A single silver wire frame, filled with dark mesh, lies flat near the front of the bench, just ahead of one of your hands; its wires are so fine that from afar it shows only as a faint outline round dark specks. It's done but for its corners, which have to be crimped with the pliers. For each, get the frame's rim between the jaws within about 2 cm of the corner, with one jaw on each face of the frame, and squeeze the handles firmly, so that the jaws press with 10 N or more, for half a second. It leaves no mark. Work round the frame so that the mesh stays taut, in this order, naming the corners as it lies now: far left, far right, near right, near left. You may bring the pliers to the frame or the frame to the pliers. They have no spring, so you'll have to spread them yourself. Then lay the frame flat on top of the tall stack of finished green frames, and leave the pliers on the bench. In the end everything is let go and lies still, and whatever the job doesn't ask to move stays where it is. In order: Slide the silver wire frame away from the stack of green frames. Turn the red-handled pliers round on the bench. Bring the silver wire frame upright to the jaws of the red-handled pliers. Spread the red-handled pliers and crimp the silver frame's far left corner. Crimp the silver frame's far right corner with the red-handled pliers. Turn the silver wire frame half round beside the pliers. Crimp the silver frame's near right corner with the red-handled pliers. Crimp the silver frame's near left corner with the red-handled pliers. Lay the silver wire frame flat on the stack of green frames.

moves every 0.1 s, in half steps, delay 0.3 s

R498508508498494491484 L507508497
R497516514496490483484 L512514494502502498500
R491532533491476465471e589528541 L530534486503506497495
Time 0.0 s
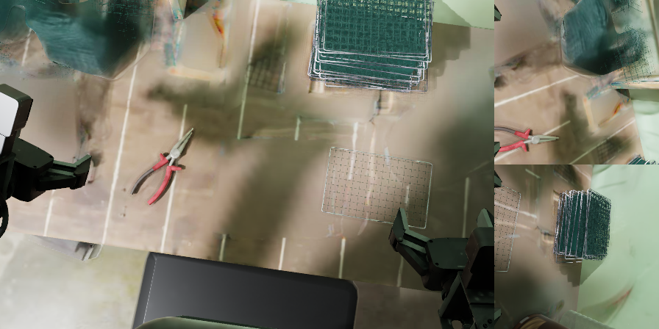C581 R568678262503557582600497498107e558618136 L431680285524583551590501456106e411629178

R485546548487464450480e616542567 L540550478505506495495
R482558564482450436472 L554566471506508493493
R477566573479446430481 L559574466506508493500e499480475
R476566579479440430472 L563576465506510493500e489482485
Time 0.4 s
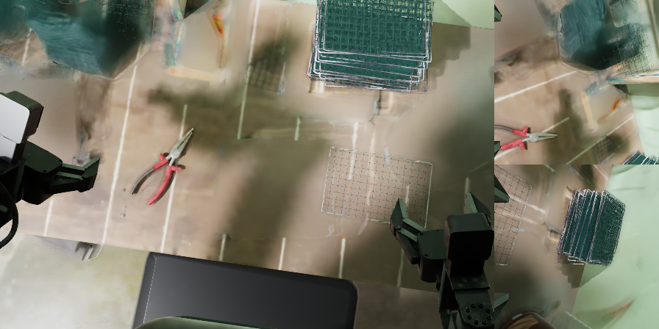C581 R568683266505561579597478510083e567622142 L434684284526580553588502453104e412628176

R474566578477436431481 L561576465506512493500
R481570574478438436472 L559576466506510493495
R482572570478442442481 L558574468506508493495
R490570553485456458472 L549558474503506495494e489504514
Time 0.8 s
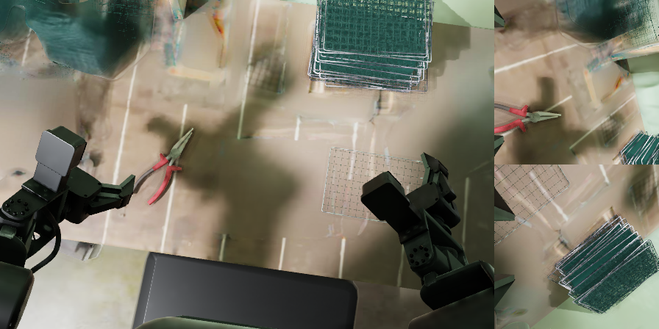C581 R564697278508570571564442550051e588631166 L446697280533575557585502448099e413626171

R495566540490470471481 L537542480503506495500e480504518
R498546518493486484485 L519522490502506498500
R498524508497494495494 L510514492
R500510502 L502504500
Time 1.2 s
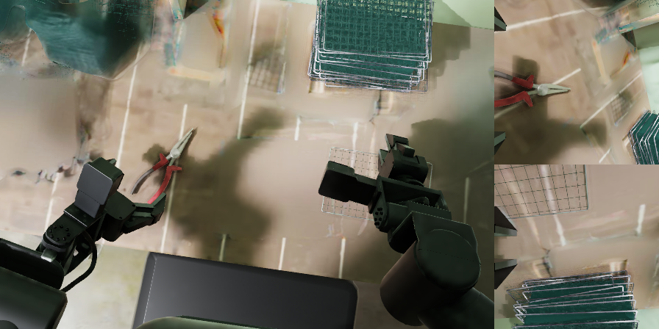C581 R561712290510576564519435574020e595634191 L456710275539571558583500444094e414626172

R502504500 L502502500e490498506
hold
hold
hold
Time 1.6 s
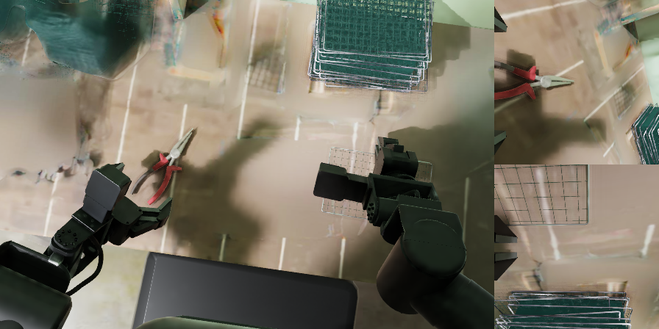C581 R561717291510577563513436576010e594635195 L458712274540571558582500443093e412627173

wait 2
R503504503502502498500
R505508503502504498500
R504510501
R502512498
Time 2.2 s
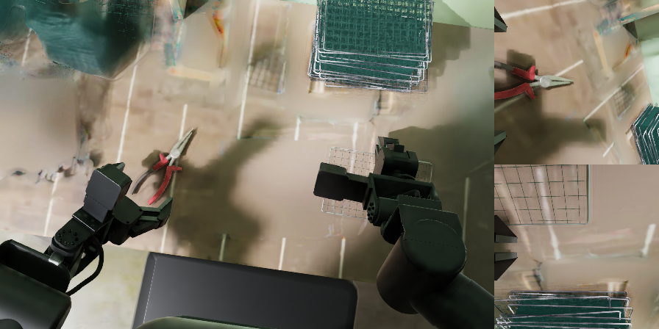C581 R561717291511577563513436576010e594635195 L458712274540571558582500443093e411626174

R500512498
R498512498
R498512498
R498512498
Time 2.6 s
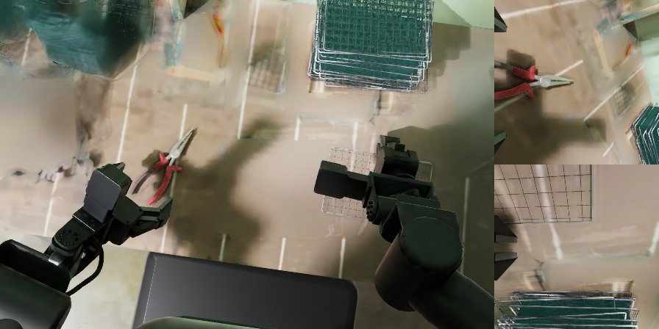C581 R562719292512576564514435575010e593636196 L458712274540571558582500443093e411626174

R499514496
R500500500500500500500
R500500500
hold
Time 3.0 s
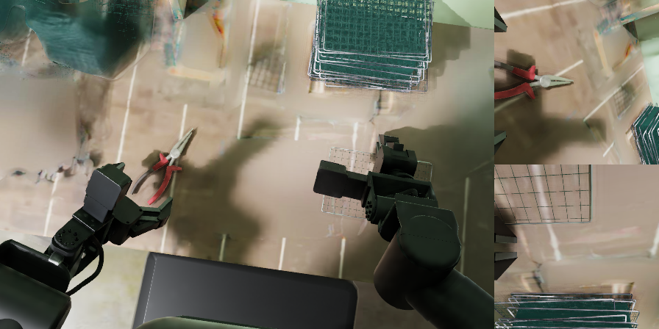C581 R562720293512575565514434574009e592636196 L458712274540571558582500443093e411626174

hold
hold
hold
R498504491 L500502500
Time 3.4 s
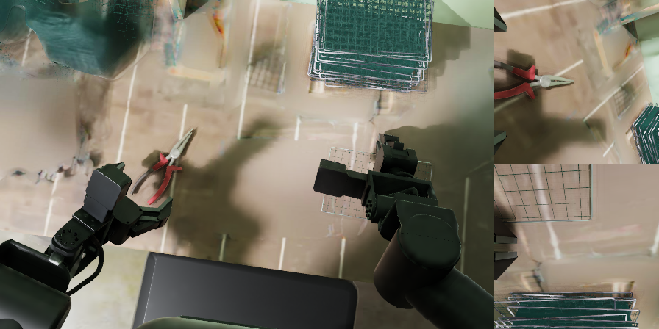C581 R562720293512575565514434574009e592636196 L458712274540571558582500443093e411626174

R497504485 L498506500
R493504466 L498516500500502498500
R491504449 L498524500
R486506435 L498528500500504500500e487506520
R486506427 L498528500e487506522
R485506423 L498520500500504500500
R485506421 L500514500
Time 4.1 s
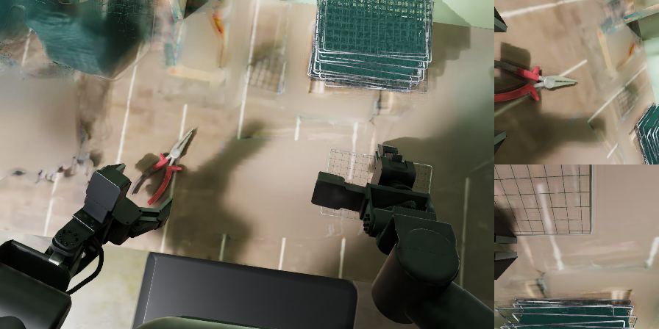C581 R561720287512575565514434574009e592636192 L458715274541570558581500442093e411627175

R483506420 L500506500500502500477
R485506421 L500502500500502500477
R485506421 L502500500500500500461
R485506421 L500500500500500500474
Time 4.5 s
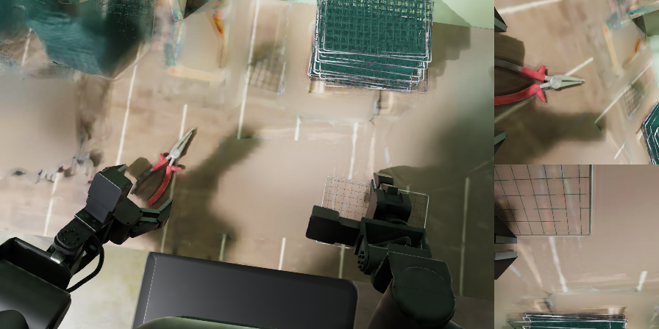C581 R559720274512575565514433573009e593634183 L457719274542570557580500440090e410628178

R486506425 L500500498500500500473
R487504431 L502500498500500500485
R491502447 L500494500500500500491
R492502461 L500488498500500500491
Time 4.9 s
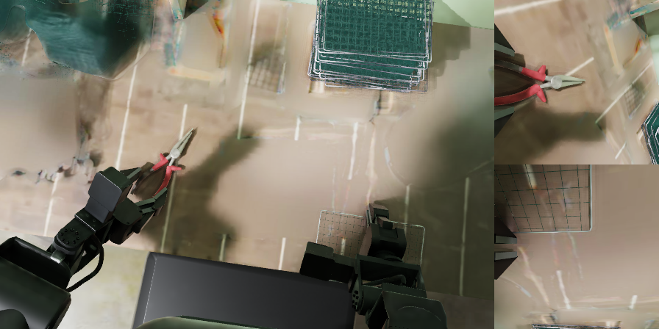C581 R556720260512575566514433573009e594632175 L457719274543570557580500440050e409628178

R496480474502500500500 L502472502500508500491
R497458479506500499500 L503460505500514500490
R491454459519500496511 L506468512502532500490
R486464433530500494511 L510484510500546500490
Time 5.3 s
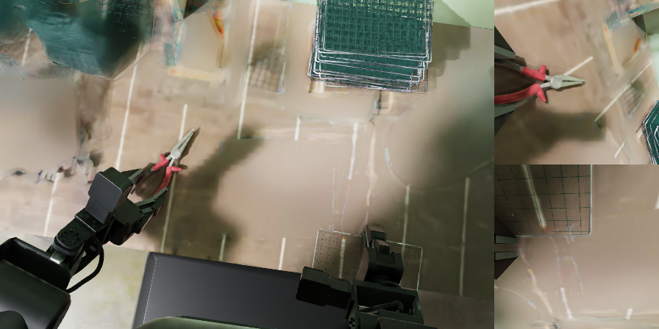C581 R554719252512575565514434574008e594630170 L458718273543571556579500439047e408628178

R479492395538500494514 L510494519502558500490
R487506421526500496509 L507496516502536500490
R487520403528500494505 L505498515502540500490
R487510403549500491508 L517500508500558500490
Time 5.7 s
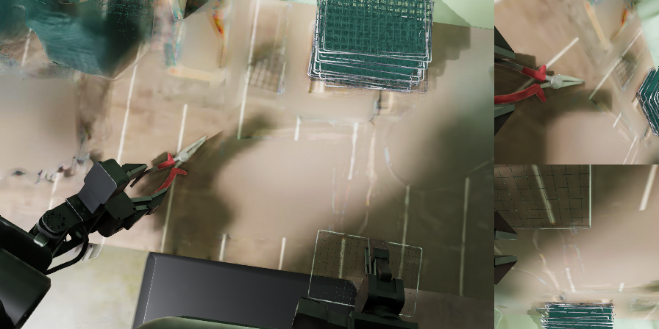C581 R553710244514560579511420559019e592627161 L460713274557571542561499421047e400626185

R481532367548500488507 L511498523503568503490
R488538399535502491512 L511500523504560501490
R493544431522502493508 L509502523502552500490
R499530469512500494507 L507514516502536500490
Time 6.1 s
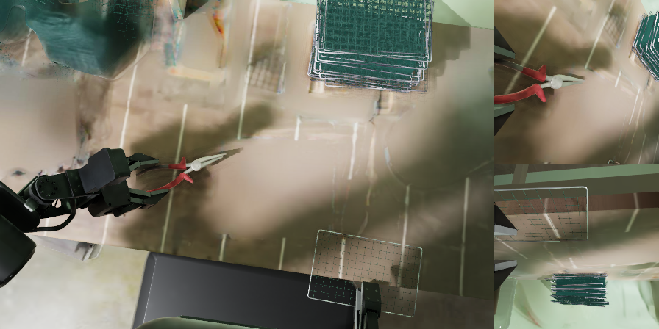C581 R549711226516532593507405531028e582626151 L462713275568571519528499404047e394626200

R502520490 L505522515502522500490
R504506501 L503528505500510500490
L503524505
L502516502
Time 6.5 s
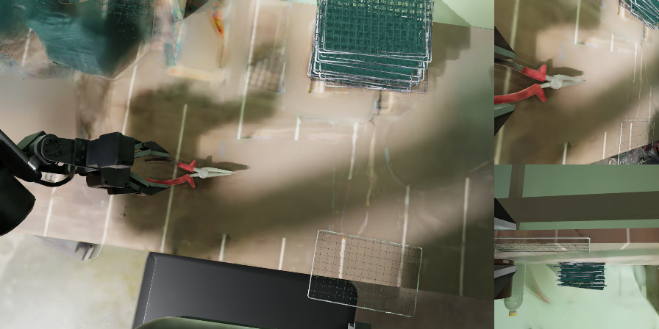C581 R547718213517518597503402518038e570630151 L464715278571571497496500400047e394629215

L502506502
Re491496494
Re491496494
R501502494
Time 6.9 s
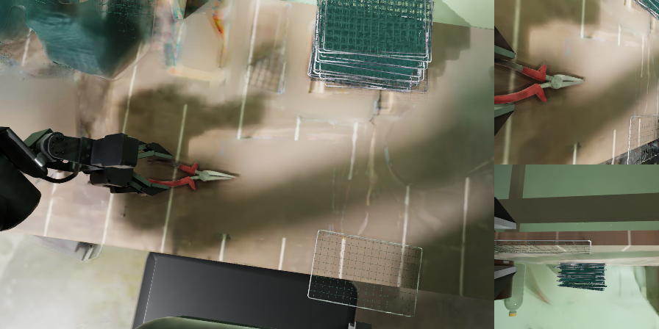C581 R547718213517518597503402517039e569630151 L464719278570571495493500400047e397631218

hold
hold
hold
hold
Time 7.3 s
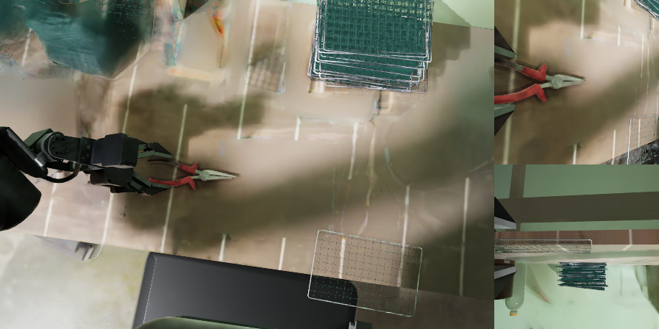C581 R548718214518517597503402517039e568630150 L464719278570571495493500400047e397631218

hold
hold
R502502511 L502500500500500500516
R504502519 L502500500500500500516
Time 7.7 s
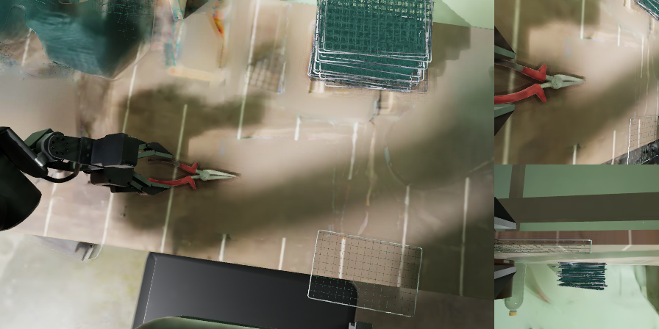C581 R547718213518517597503402517039e568630150 L464719278571571495493500400047e397631218

R509502543 L500494500500498500520
R513504560 L500490500500498500510
R513504562 L498480500500500500495
R512502554 L498474500500500500491
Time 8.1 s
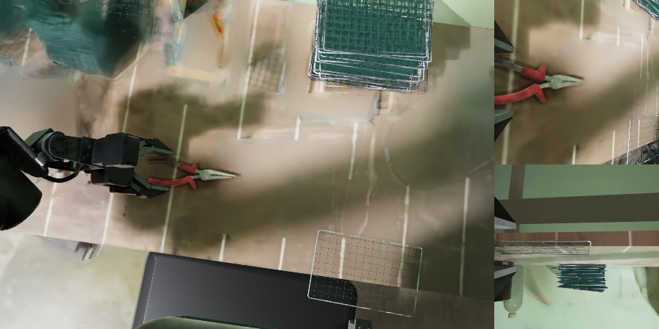C581 R548719215517518597503402518039e569631151 L464719278571571495493500400061e397631218

R509496535502500500485 L498482500500500500472
R506490520502500500485 L498492498500500500477
R503484507502500500473 L498498500500500502463
R502480502502500500481 L496500499500500502474
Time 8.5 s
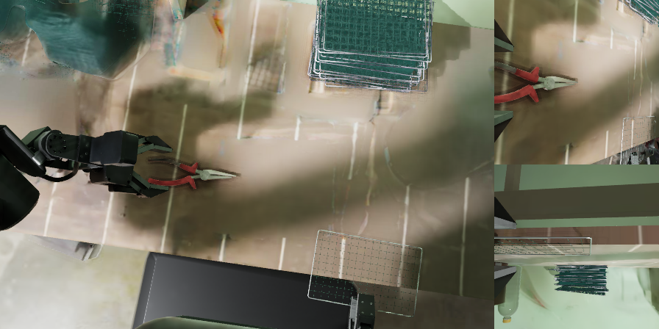C581 R550720225517518597503402518037e570632154 L465715279571570496494500400057e395630217

R500486500500500500480 L494508501500500500475
R500494500500500500489 L494516501500500500487
R500488500 L494522501498500500494
R502478500 L496522499
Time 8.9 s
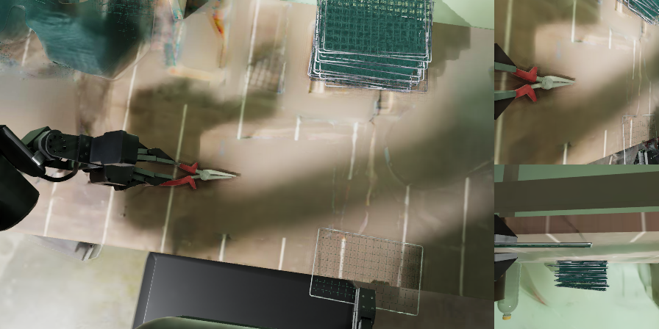C581 R550717227517517597504402517007e572632154 L465715279571570496494500400017e395630217

R499452504501496496500 L496514499500500502516
R494434507499492494500 L500504498500500502516
R481414520496476483498 L500500500500500500528
R472402533494462470498 L498502498500500500520
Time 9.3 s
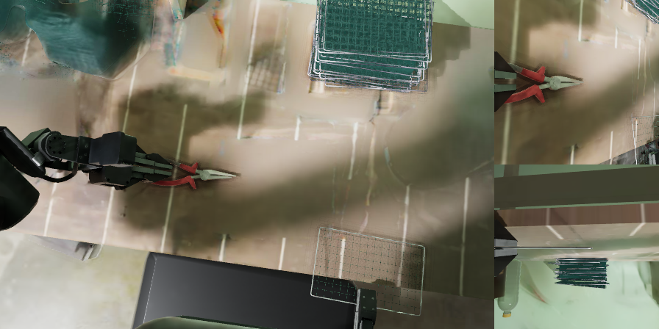C581 R550714227517517597503402517003e575629152 L464718279571570496494500400008e396631218

R465398547499448459498 L498500498500500500516
R455402555501436451498e609460551 L500496498500500500506
R457422564506432448498 L502484498
R459440563509432449498 L502474500
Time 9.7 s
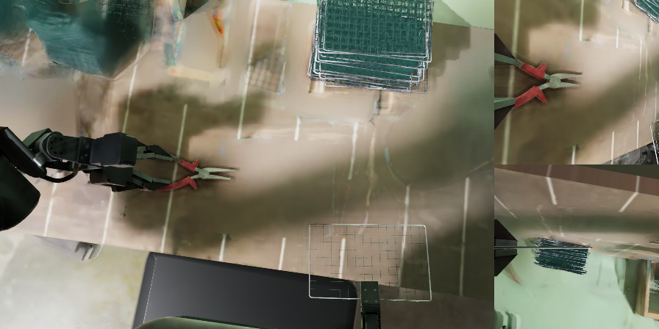C581 R546697232500520598481404519003e588622152 L464718279571570496494500400036e396631217

R460464567518430449498 L500480502500500500513
R462478569523428452498 L498490500500500500513
R463490572527428453498 L498496500500500500529
R466488578532430456498 L498498500500500500522
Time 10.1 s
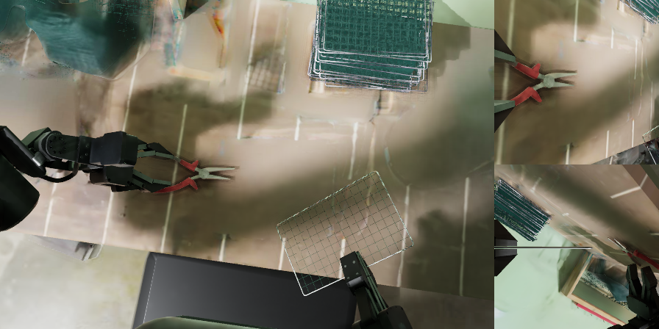C581 R536684243461524589443418497003e607614164 L465715279571570496494500400042e395630217

R466488578537430461498 L498500502500500502529
R464488578539428464498 L498500502500500502518
R464492578542428468498 L498498500500500500511
R464488580545428475498
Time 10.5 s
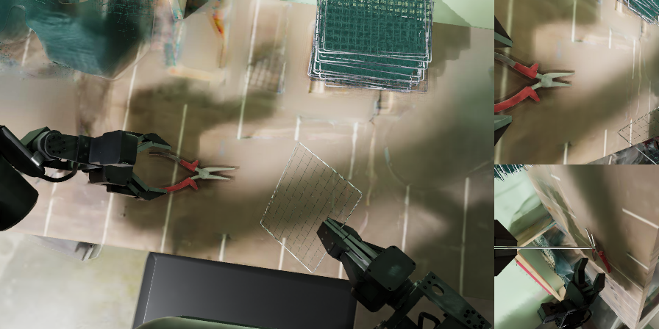C581 R526683256424528559436448443003e616612182 L465715278571570496494500400076e395629216

R464492576545430481498
R465496574544432485498
R472510559533448491498
R479520547524462495498e447540564
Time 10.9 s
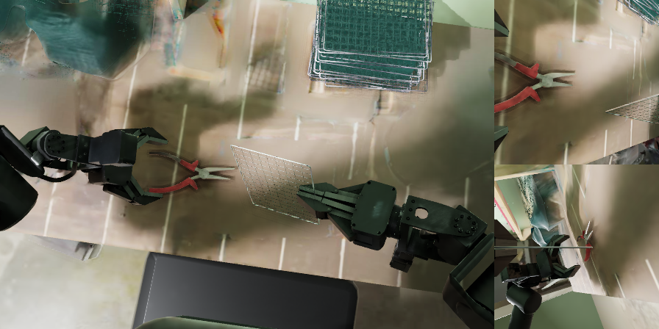C581 R519683266409532526465476409003e614617196 L464715278571570496494500400087e394629216

R489526522513480499498e460530532
R495522515506494501498
R501514504
R500504502
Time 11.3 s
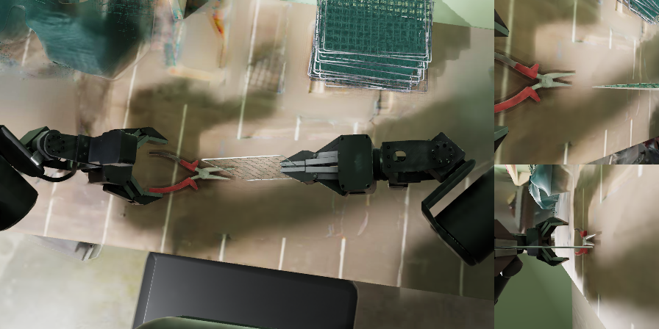C581 R514685276406535501498498400003e605625210 L464714278571570496494500400087e394629216

hold
hold
hold
hold
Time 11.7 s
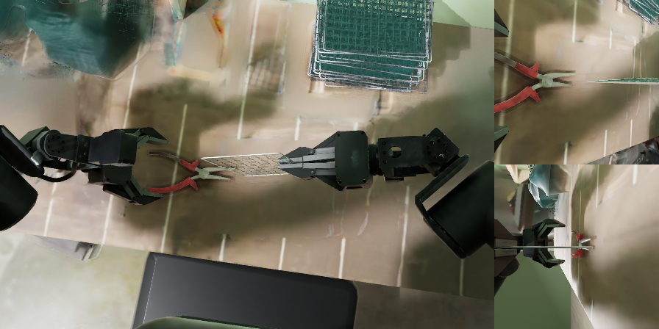C581 R513688277406534500500499400003e602627212 L464714278571570496494500400087e395629216

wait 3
R500504502 L500506500
R497506503 L502510500
R486512507500498500498 L506520501
R477514509 L508528500
R470510506 L506526499
R469506501 L506520499
R477504501 L506512501500500500492
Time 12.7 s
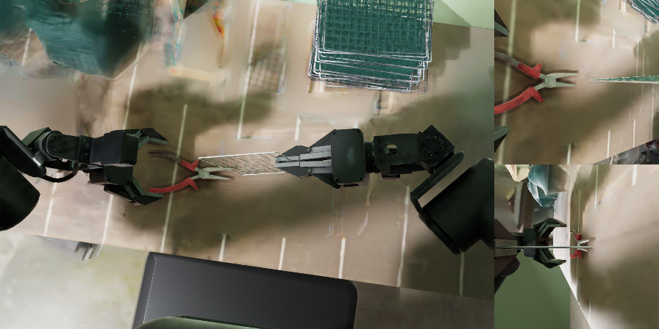C581 R512690278406534499501500400003e600628213 L464717278571571496494500400087e396630217

R485500501 L504506501500500500492
R496500501 L500498502500500500476
L498494500500502500480
L496494501500502500469
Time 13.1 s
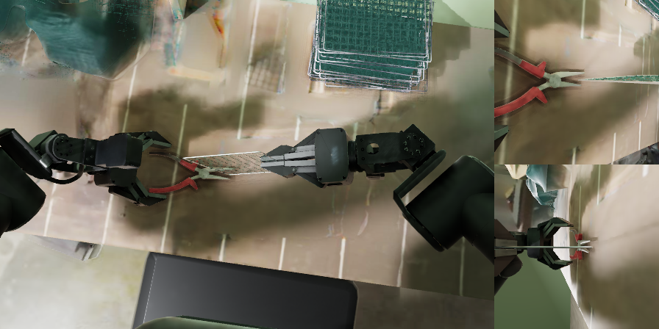C581 R506691278406534499501500400003e597630215 L465720278571571496494500400083e398632218

L496496501500500500478
L498498500500500500486
L500498500500500500491
L500500500502500500492
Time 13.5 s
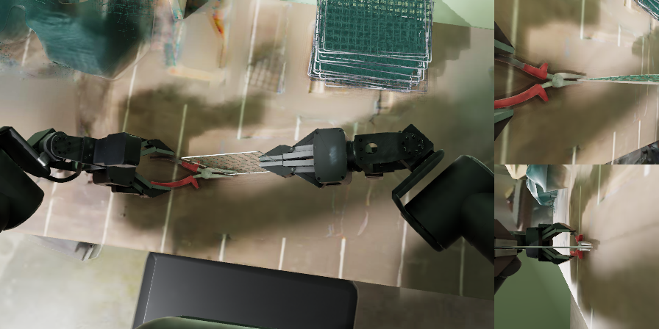C581 R506691278406534499501500400003e597630215 L464720279571571495494500400053e397632218

L500500500502500500492
hold
hold
hold
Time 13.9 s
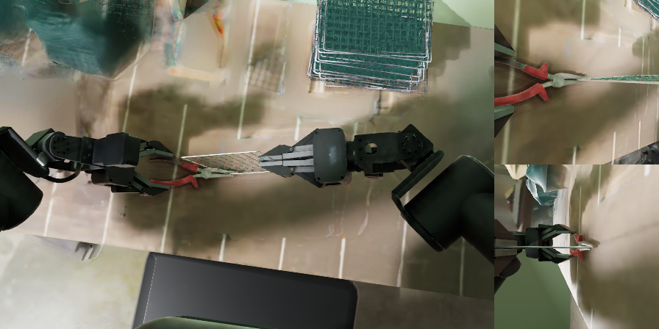C581 R506691278406534499501500400003e597630215 L464719279570571495494500400051e397631218

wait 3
L500498498500500500514
L500498498500500500514
L500494500498500500516
L500490502498500500508
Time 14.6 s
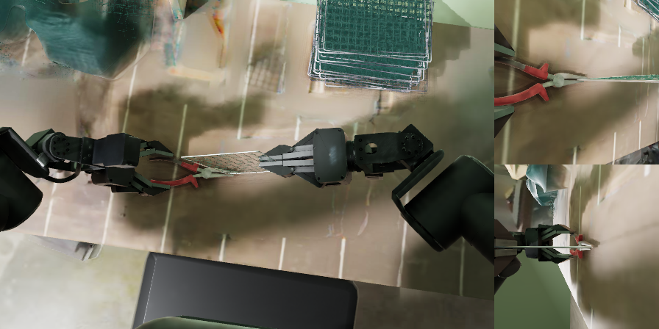C581 R506691278406534499501500400003e597630215 L464719279570571496494500400052e397631218

R508496500 L500478500500500500494
R516494502 L500470498500500500491
R534486502 L500480498500500498471
R547480500 L500492498500500498476
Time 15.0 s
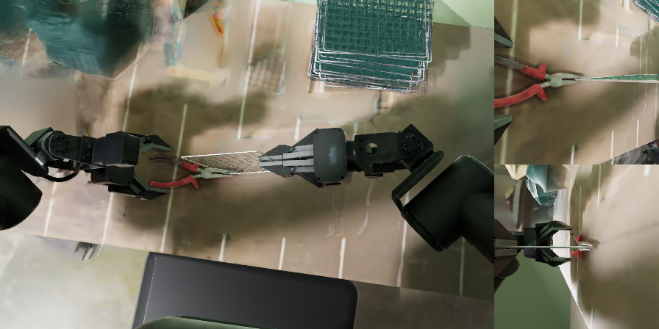C581 R506691278406534499501500400003e597630215 L464718279570571495493500400067e396631218

R541484501496500499498 L500500498498498500463
R527490500490502500498 L500500500498498500475
R510494500467512501498 L500506500500500500476
R505496503447520498498 L498516500500500500487
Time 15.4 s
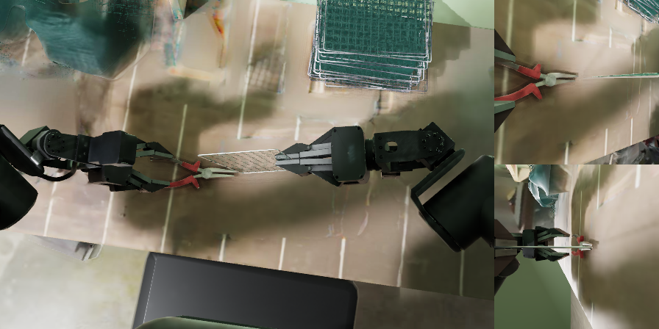C581 R514688278406534499500498400003e601627214 L464715278571570495494500400032e395629217

R498496502427524498498 L498522500500500500493
R499494504414530499498 L498522500
R499494504408534500498 L500512500500500500516
R499496506408534500498 L502504500498498500516
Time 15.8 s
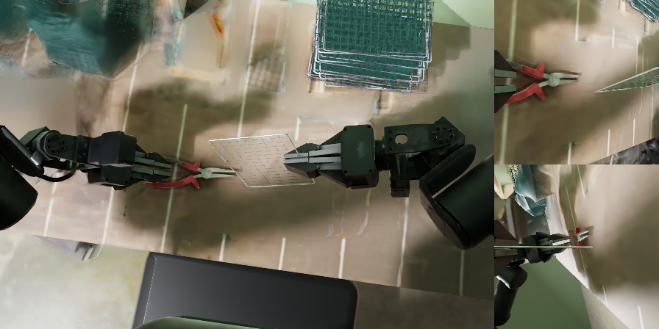C581 R516688278406534499490468406003e603625214 L464716278571570495493500400007e395630217

R498496508406534497498 L504500501498498500528
R500498510406534497498 L502500500500500500520
R502496511408534500498 L502498500500500500516
R504500511406536499498 L504496501500500500506
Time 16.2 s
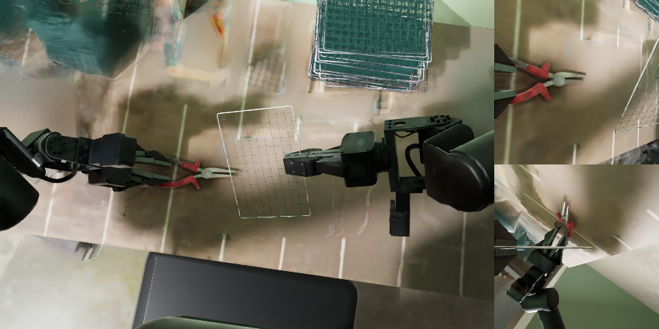C581 R515688277406534498471417453003e601625218 L463719278571571495494500400022e396631217

R502500509404536499498 L504484499
R503504507404538499498 L504474499
R502506502408536500498 L502480498500500500513
R504512493420528498498 L500492498500500500513
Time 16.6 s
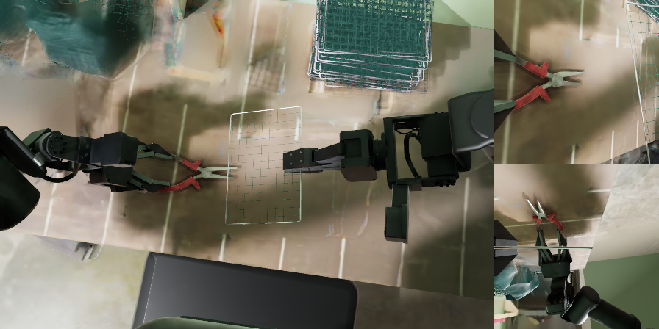C581 R515687278406534498466409523003e594628224 L464718279571571496494500400040e396631217

R507514487404530499498 L498498498500500500509
R504514482392532498498 L498498500500500500522
R497510477385534501498 L498498502500500500520
R494508472407526502498 L498498500500500500529
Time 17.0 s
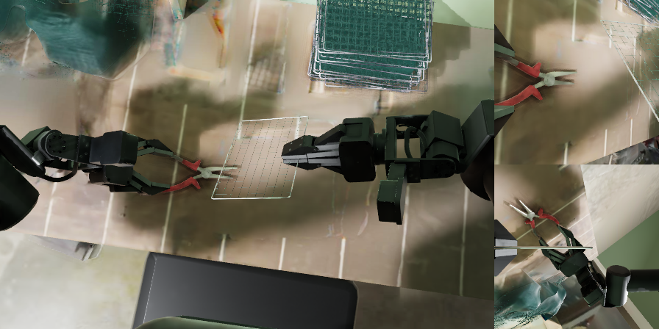C581 R515686281406534502476431568003e592630222 L465715278571570496494500400051e395630216

R493504478436518502498 L498500500500500500518
R496500491467510501498 L500500500500500500512
R497500495488504499498
hold
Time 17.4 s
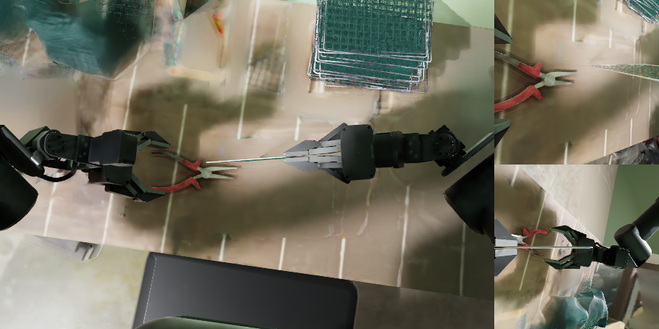C581 R515688279406534500496489599003e598629214 L464714278571570496494500400080e395629216

hold
hold
hold
R498504500 L502504500
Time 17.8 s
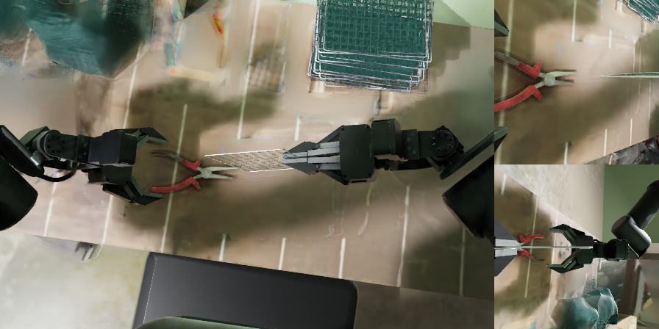C581 R515688279406534499499499600003e600628213 L464714278571570496494500400087e395629216

R498508500498498500498 L502510500
R486514499 L507520497
R475514503 L511528498
R465510502 L513526499
R465506502 L510520500500500502500
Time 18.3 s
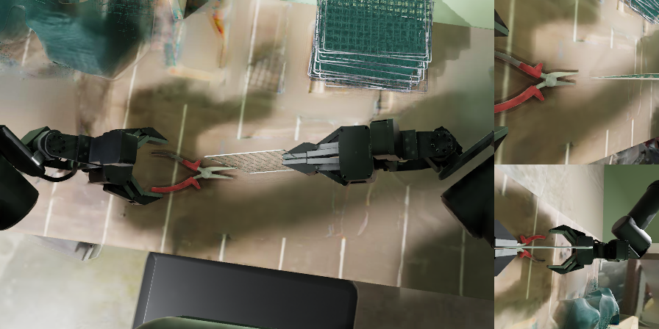C581 R515689278406534499499500600003e599629213 L464716278571570496494500400087e395630217

R475502503 L506510501500500502491
R485500501 L504504501500500500491
R493498503 L498498500500500500475
R496498501 L496494499500500500480
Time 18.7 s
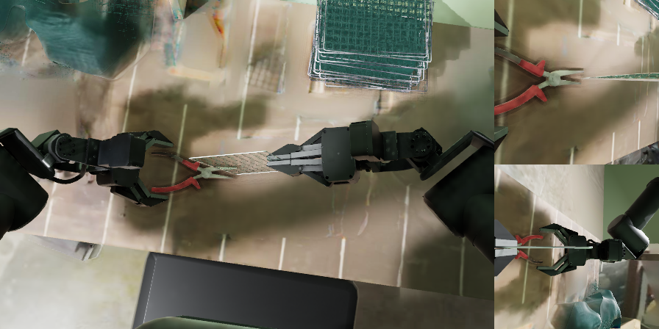C581 R509691278406534498498500600003e596631215 L466720278570571495494500400086e398632218

L494494501500500500469
L492494500500500500479
L496496499500500500487
L498498498500500500491
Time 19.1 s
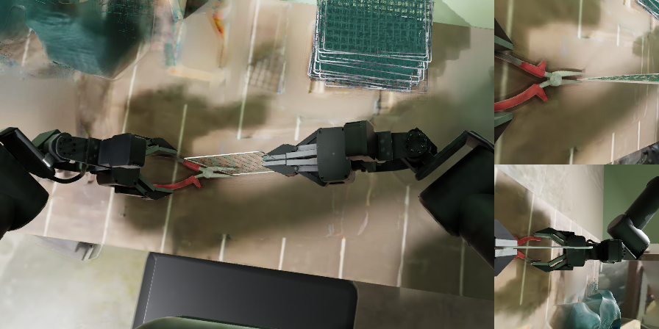C581 R507691278406534498498500600003e595631215 L466720278570571495494500400060e398632218

L500500498500500500492
L500500500500500500492
hold
hold
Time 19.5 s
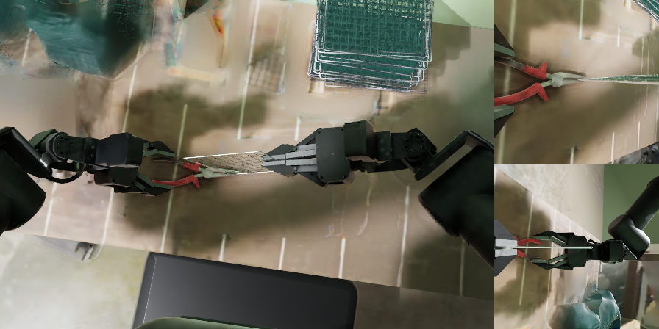C581 R507691278406534498498500600003e595631215 L465719278570571496494500400051e397632218

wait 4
L500498500500500500514
L500498500500500500514
L500494500500500500517
L498490500500500500509
R508496500 L498480500500502498494
R516492500 L498472498500502498491
